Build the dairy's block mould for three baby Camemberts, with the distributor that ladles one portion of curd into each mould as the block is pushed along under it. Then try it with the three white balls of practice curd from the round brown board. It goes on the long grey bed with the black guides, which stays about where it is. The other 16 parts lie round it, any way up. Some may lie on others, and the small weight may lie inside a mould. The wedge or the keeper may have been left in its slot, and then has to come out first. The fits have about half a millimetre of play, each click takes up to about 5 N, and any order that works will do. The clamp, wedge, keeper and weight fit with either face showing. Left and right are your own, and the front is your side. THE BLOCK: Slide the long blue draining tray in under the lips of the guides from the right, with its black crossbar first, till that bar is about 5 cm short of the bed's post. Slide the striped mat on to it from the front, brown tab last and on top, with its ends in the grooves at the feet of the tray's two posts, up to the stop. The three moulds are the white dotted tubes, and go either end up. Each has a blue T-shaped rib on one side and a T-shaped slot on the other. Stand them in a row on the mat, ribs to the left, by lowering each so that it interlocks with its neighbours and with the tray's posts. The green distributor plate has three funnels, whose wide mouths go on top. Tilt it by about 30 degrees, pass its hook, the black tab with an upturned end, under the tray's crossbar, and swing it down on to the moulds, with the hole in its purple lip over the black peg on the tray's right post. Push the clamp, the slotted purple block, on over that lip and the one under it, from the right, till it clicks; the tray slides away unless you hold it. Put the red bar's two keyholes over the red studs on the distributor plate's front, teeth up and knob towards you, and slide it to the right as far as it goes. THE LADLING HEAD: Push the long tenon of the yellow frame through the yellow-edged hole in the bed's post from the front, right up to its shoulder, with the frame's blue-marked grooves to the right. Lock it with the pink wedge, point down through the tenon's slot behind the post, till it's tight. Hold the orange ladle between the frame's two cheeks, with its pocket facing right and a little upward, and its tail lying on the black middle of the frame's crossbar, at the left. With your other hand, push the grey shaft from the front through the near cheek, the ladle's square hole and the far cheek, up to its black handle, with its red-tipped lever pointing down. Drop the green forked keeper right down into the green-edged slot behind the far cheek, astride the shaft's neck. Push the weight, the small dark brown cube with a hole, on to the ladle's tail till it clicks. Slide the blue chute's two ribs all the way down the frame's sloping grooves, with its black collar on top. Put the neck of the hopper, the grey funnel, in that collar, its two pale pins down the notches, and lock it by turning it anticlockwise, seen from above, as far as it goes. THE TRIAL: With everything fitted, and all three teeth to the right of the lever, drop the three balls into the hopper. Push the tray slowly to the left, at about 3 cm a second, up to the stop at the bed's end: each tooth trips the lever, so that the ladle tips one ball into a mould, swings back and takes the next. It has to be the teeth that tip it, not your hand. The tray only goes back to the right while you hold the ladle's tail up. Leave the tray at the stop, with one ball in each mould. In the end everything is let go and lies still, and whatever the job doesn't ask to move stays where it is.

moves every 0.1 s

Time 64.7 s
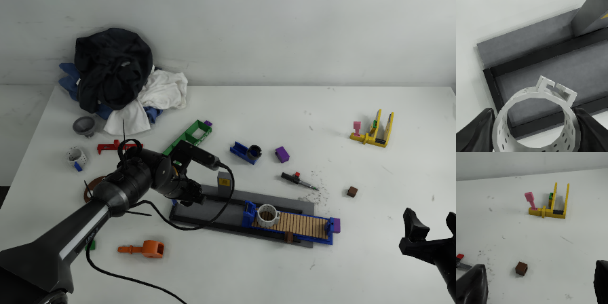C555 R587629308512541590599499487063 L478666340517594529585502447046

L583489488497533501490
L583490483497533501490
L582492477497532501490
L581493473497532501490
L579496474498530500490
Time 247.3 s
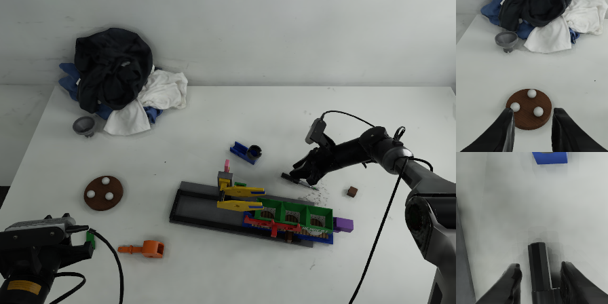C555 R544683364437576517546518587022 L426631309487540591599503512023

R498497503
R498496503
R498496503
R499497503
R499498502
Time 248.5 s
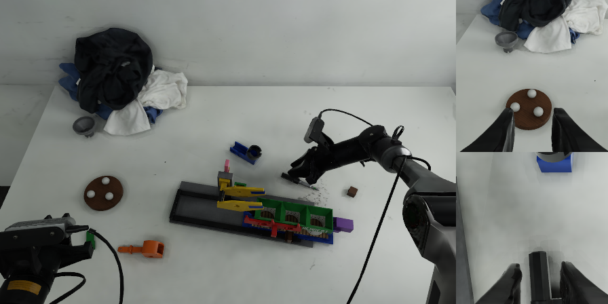C555 R543683365434574515541518589022 L426631309487540591599503512023

R491512499500495500500
R489514501
R486514502
R488511503
R491509503
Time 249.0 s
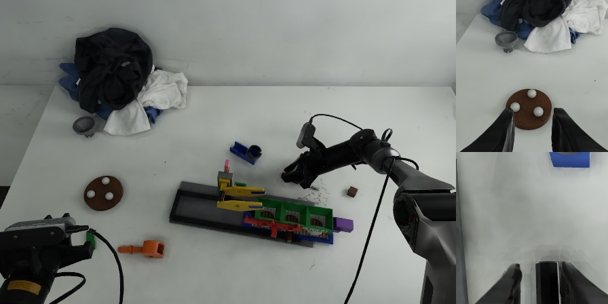C555 R539689364434574511537520591022 L426631309487540591599503512023

R495505504
R497503503
R499502503
R499501503
R500501502501501499484
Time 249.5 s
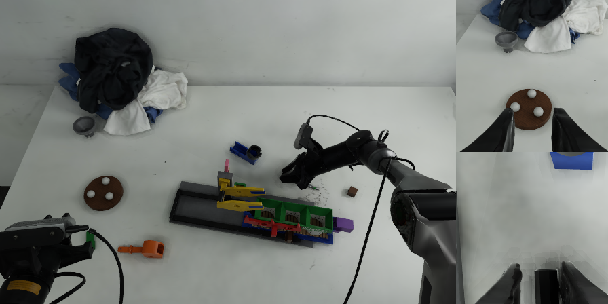C555 R538689365434574512538519591018 L426631309487540591599503512023

R500501502501501499484
R500501502501501500492
R500501501501501500493
R500501500500501500493
hold
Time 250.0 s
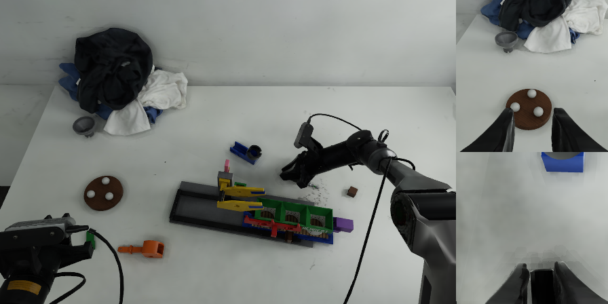C555 R538689366434574514539518590014 L426631309487540591599503512023

R500501498
R500501498
R500501498
R500501498
R500501498
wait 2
R501491499 L505496504502503502507
R501482499 L511491508503506503507
R498469498499501501490 L520487515505511505500
R494458497499502502490 L528484520507515506500
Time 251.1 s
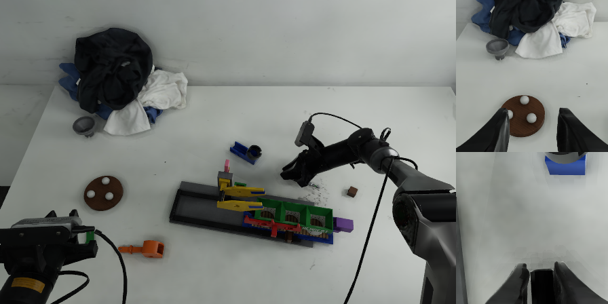C555 R538686365434574513541520589014 L430630311493537593600505505029

R481454495495510505490 L541484525510521508500
R470455493492517509490 L551485527511525510500
R461457488488523512490 L560490524512527512500
R459457488486526514490 L564496520513527512500
R462455488486527515490 L568502512514527512500
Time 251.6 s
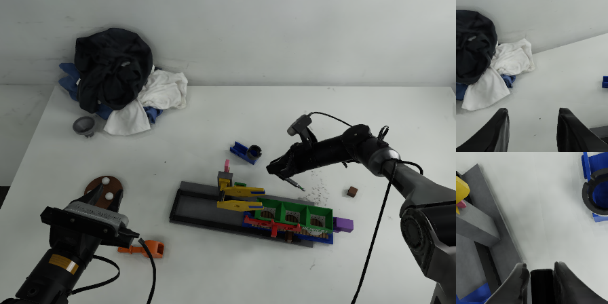C555 R527672360430569518555536575014 L448626319519525595595518476029

R466453488486528516490 L570506507514526513500
R469453486485527517490 L571511498516525515500
R471453485485526518490 L570514492516523515500
R475456483484525518490 L565519485517520516500
R478459481484525519490 L562522480518519517500
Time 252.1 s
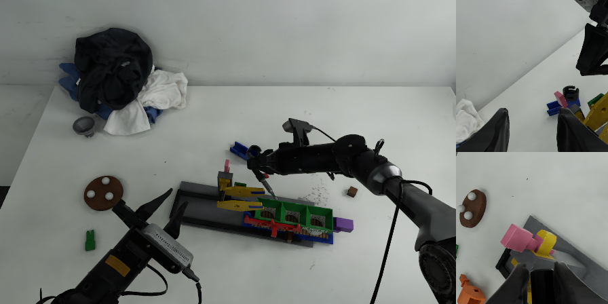C555 R513654351425559531566565537014 L480632317552513585572547449029

R482465479482524519490 L556525473519517519500
R484470478481523518490 L550527469520515519500
R488478476479522517490 L539523470518512517500
R491485475479521516490 L529520474516509514500
R495496474478520515490 L521514480513507511500
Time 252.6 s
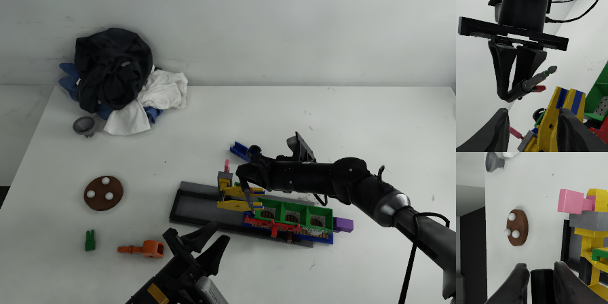C555 R507647340424553538555583496014 L498642306566509575546574451029

R498503474477519513490 L516512484510505509500
R500509477479517510490 L513508493507503506500
R502511480482514508490 L512507499504502504500
R502510486487511505490 L508504501502501502500
R503508489490509504490 L506501500
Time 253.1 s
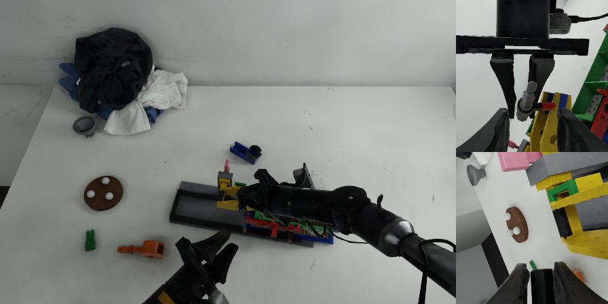C555 R508654330427556539542582462014 L501646304567509574539581455029

R502504493493506503490 L505498499
R501502495495505502490 L504498499
R500498499498503502490 L504498499
R500496501 L504499499
R500494502 L504499499
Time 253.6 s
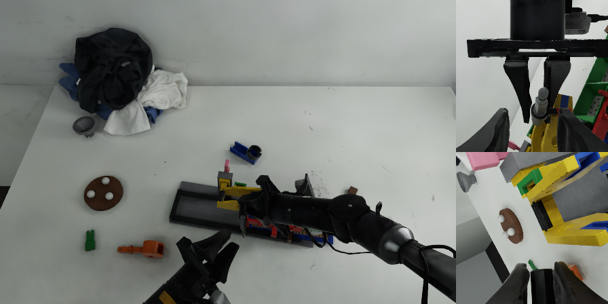C555 R508656327427557538539580454014 L502645304567508574538581456029

R500493503 L503499499
R500493503 L502499499
R499493503
R499494503
R500495503
